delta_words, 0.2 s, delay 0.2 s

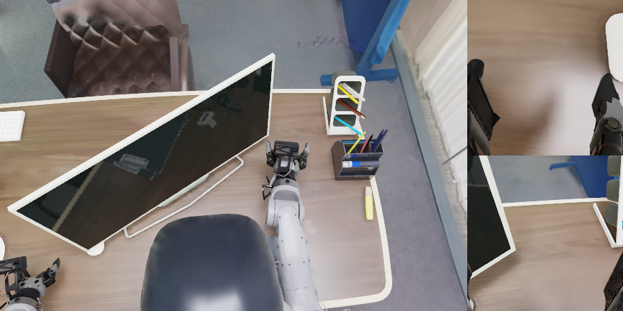R 157 1028 502, 11 14 98, 99 0 -11, 119. L -601 1138 145, -16 59 79, 98 0 20, 86. Camera 1248, -1 91 41, 100 1 0

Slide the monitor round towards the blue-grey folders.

done
